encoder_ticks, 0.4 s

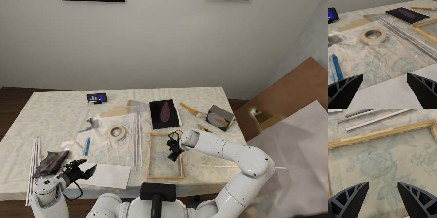R joints 46 -56 -54 -113 93 26 25, 379 -42 78, 9 44 -89, 98 -18 1, 48. L joints 129 -64 -166 -127 -15 49 -81, 260 422 124, 77 -29 -57, -36 -93 0, 80. Camera -88 -28 1056, 65 4 -76, 7 -100 0
2577,1407,1432,762,3104,2344,2333,48,3517,1324,155,598,1876,2602,1123,80

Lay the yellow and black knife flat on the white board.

2499,1470,1355,1019,3080,2299,2405,48,3517,1324,155,598,1876,2602,1123,80
